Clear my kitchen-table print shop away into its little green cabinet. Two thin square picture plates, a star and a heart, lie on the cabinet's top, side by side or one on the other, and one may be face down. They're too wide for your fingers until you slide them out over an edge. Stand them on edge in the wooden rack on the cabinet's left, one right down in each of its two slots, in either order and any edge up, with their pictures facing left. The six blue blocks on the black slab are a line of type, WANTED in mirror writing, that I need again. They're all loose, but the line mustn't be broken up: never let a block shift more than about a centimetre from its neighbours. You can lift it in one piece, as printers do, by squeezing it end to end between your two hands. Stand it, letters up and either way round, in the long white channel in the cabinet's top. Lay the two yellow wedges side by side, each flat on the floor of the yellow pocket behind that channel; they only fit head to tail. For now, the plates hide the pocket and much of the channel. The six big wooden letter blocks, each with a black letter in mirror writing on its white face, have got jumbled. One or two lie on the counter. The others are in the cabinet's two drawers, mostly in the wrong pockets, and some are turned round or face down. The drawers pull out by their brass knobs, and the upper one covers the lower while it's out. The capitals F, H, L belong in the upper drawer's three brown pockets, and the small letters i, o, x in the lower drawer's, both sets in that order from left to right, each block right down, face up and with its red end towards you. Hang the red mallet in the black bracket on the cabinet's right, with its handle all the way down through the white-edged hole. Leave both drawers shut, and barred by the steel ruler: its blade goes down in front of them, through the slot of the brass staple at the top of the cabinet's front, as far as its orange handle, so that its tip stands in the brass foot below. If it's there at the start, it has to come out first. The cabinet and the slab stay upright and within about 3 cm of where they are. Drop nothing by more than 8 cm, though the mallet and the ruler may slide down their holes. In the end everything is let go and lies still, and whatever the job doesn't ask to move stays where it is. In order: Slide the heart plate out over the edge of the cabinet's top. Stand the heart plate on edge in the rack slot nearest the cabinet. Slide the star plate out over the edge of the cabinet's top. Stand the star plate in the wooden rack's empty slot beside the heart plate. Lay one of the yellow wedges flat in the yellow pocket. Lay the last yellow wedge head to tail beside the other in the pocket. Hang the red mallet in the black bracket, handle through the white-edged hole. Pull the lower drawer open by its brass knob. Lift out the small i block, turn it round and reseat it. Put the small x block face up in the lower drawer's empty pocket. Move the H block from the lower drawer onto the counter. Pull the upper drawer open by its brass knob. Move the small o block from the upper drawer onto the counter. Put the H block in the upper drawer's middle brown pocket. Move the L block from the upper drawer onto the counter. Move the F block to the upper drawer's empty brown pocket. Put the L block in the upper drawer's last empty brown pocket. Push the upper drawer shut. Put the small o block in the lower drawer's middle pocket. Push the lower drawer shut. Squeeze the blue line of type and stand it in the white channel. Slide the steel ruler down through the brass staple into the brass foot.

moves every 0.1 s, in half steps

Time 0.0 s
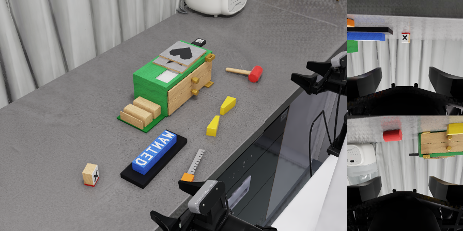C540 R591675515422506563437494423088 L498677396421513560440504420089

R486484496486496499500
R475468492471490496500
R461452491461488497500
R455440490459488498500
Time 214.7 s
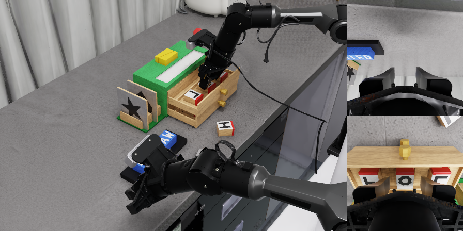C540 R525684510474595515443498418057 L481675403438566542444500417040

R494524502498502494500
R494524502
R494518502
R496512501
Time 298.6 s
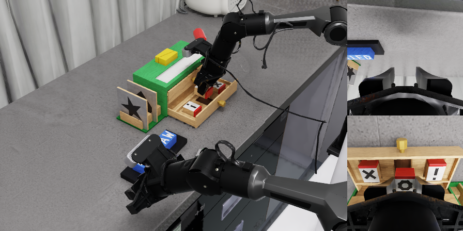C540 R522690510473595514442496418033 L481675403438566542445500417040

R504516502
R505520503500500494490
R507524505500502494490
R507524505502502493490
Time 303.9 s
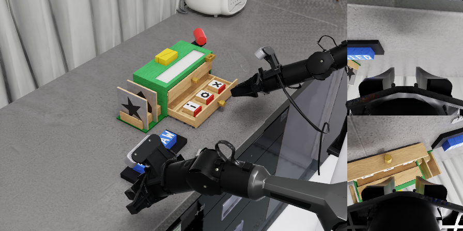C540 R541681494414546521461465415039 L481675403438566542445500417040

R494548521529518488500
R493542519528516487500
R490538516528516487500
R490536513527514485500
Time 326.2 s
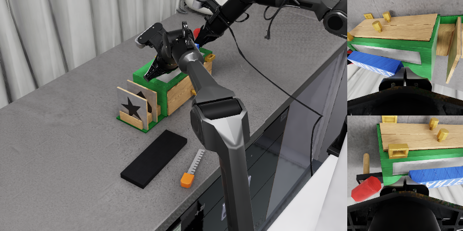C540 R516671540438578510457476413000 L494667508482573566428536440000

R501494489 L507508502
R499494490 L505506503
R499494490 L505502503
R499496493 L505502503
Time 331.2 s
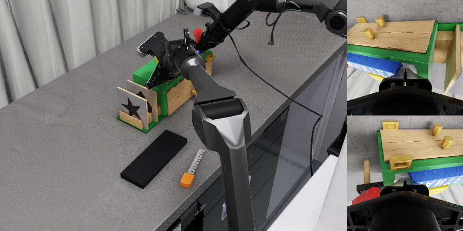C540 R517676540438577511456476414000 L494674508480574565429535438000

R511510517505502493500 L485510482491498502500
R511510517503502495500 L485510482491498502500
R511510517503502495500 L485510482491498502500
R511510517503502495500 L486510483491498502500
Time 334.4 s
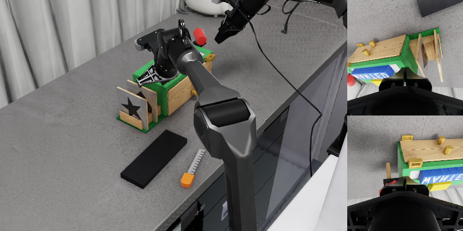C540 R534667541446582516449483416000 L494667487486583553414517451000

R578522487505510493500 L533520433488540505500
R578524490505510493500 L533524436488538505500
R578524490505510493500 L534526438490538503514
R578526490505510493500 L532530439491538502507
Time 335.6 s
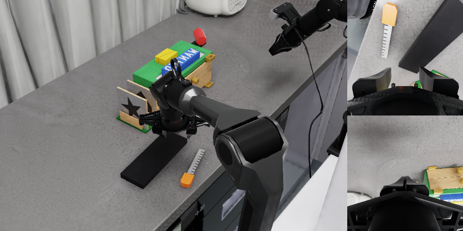C540 R575672533451578539434496425000 L503681449506591541400503509052

R550524497507510496500 L531540443500528494500
R522522505502506496500 L532540445502528493500
R504520507 L525530468501518492500
R499520508496502495500 L525526474502516490500
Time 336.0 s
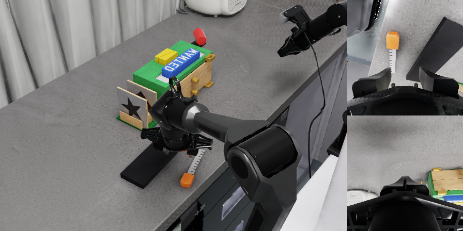C540 R580672532452576543432499426000 L505685439509591542403499523053

R499520508496502495500 L525526474502514490500
R498520510496502495500 L527528470501514489500
R498518507496502495500 L526524484500510487500
R500514506 L522522489500506487500
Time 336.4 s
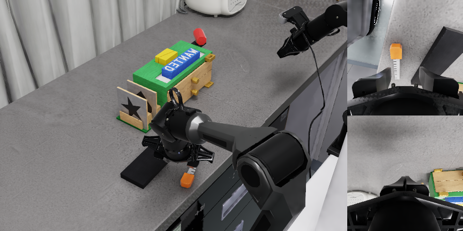C540 R580674533453577543432499427000 L506687433509590542405496530053

R500508503 L524520491501504486500
R498504501 L524522491500504484500
L524520491500504484500
L523520494500504484500
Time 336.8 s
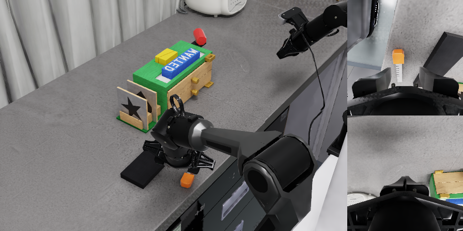C540 R580674534454578542431499427000 L506688430509590543406494532053

L523520494500504484500
L525520495500504484500
L523518499499504483500
L522516505499502483500
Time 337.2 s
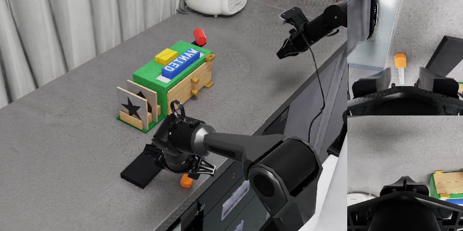C540 R580674534454578542431499427000 L506689427509589544407492535053

L522514508497500481500
L523514509497498481500
L523514509497498481500
L523514509497498481500
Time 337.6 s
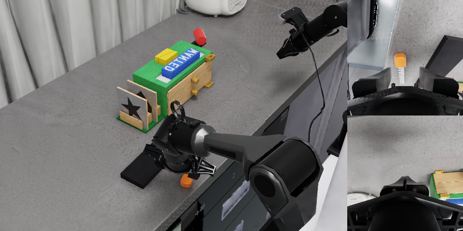C540 R580674534454578542431499427000 L507689428509589545406493534053

L521514509497500481500
L517512504496500485500
L513506503498500491500
L506500500
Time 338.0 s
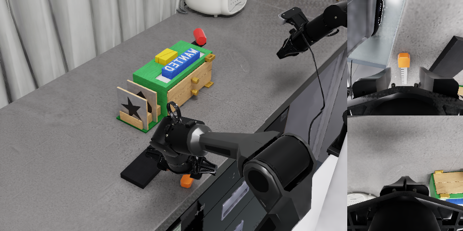C540 R580674534454578542431499427000 L508691428514589544406499534053

hold
hold
hold
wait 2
L501514504
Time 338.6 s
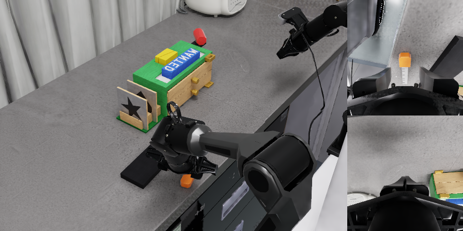C540 R580674534454578542431499427000 L509691428515589544406500534053

L502528506
L502534506
L501528504
L500524506
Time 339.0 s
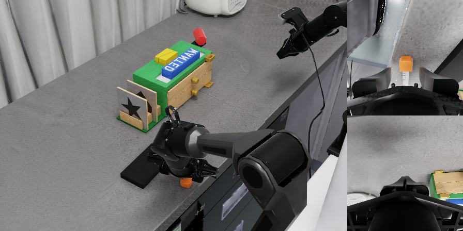C540 R580674534454578542431499427000 L510695429516589543406501533053

L500522506
L501522504
L500522503
L500520503
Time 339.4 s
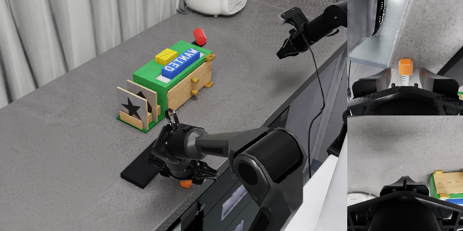C540 R580674534454578542431499427000 L510698430516588544406501533053

L500520503
L500514503
L500508500
L500504497
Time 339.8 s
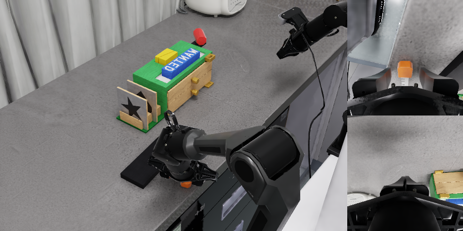C540 R580674534454578542431499427000 L510699431516588544406501533053

L500504497
L500504497
L500504497
hold
hold
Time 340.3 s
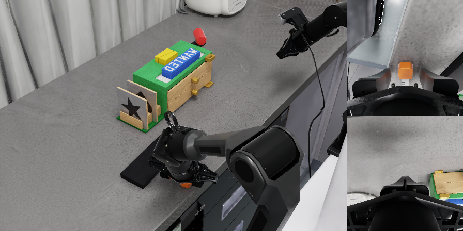C540 R580674534454578542431499427000 L510700431516589544406500534053

hold
hold
hold
L500498500500500500460
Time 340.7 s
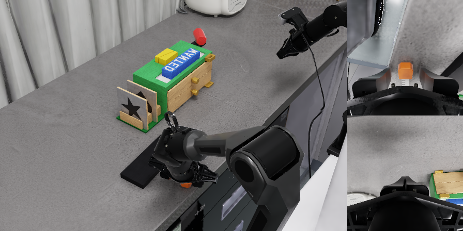C540 R580674534454578542431499427000 L510700431516589544406500534045

L500498500500500500460
L500498500500500500461
L500498500500500500475
L500500500500500500475
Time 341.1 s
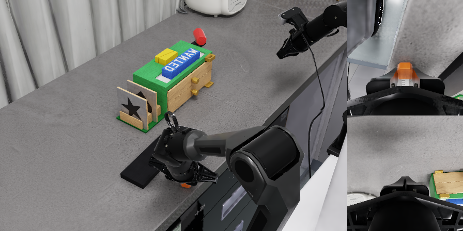C540 R580674534454578542431499427000 L510700431516589544406500534025

L500500500500500500475
R523500515500510500500 L498474501
R546500530500520500500 L500448503
R563502541500530500500 L513442525501504502490
R570502543500532500500 L529452547503510503490
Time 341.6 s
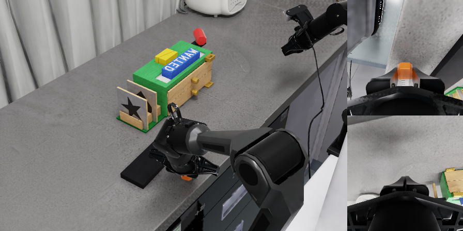C540 R586674539459578548423499436000 L511694433516589544407499536025

R573502540500534500500 L540462560503514503490
R575502539500534500500 L541466565503514503490
R573502538500534500500 L541470567501510502490
R575502539499534498500 L539472569503508503490
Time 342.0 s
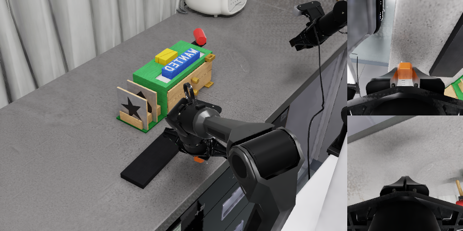C540 R598674546469578555413499451000 L519689443519588543410498544025

R550502526499522498500 L538472570503506503490
R526502512500512500500 L536470571504506505490
R509500505 L536470574505504503490
R505500503 L536470574505502503490
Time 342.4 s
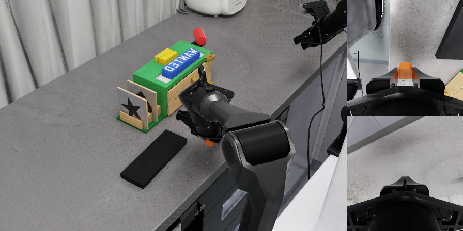C540 R602675548473578556410499457000 L527686454520589542413497549025

R505500503 L537470576507502502490
R505500503 L537470576507500502490
R504500502 L537472576510498502490
L539472577510498502490
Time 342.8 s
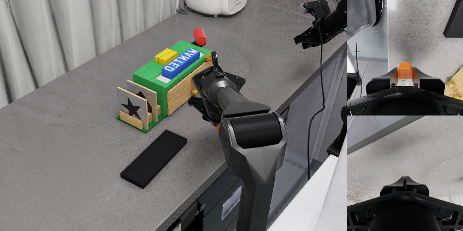C540 R603675548473578557409499458000 L534685465521589541414497551025

L537472578510496502490
L535470583513494503490
L535472583513494503490
L535472583514494501490
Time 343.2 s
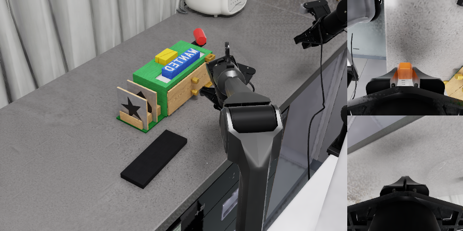C540 R603675548473578557409499458000 L542685476521589541414497550025

L535472583514492501490
L534472581514490501490
L534472581516490500490
L533472580516490500490
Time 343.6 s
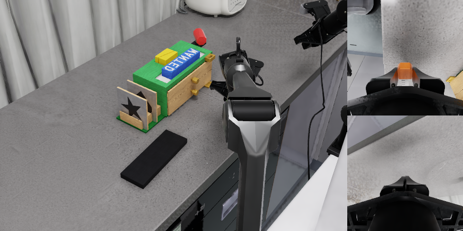C540 R603675548473578557409499458000 L549688488520589542412498548025

L518466558517492501490
L514462554518492500490
L512458552520492502490
L514456557521490500490
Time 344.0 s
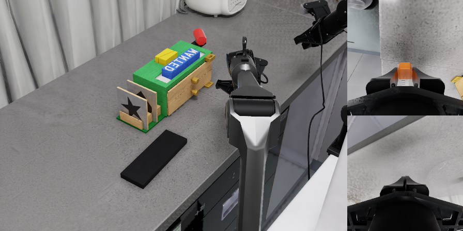C540 R603675548473578557409499458000 L554692494520589542411499545025

L509452548520492502490
L505448543521494500490
L502446543521494500490
L502444540521494500490
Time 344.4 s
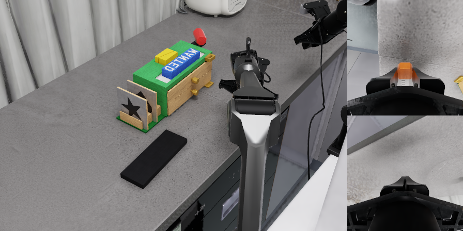C540 R603675548473578557409499458000 L556694498519589542410499543025

L502444537523494502490
L501442536523494502490
L501440536523494502490
L499438540523494502490
